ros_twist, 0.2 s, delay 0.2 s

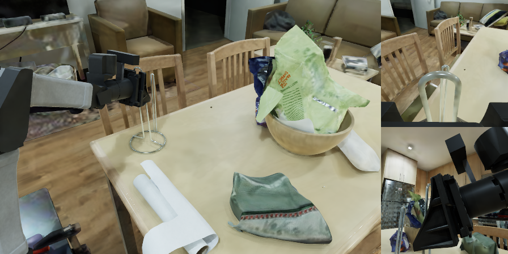R 466 322 175, 86 40 -32, 42 -91 1, 37. Camera 134 -363 603, 49 64 -59, 79 -61 0

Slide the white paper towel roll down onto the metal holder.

twist: {linear: {x: 0.001, y: 0.001, z: -0.003}, angular: {x: 0.00, y: 0.00, z: 0.00}}
gripper: {position: 0.060}
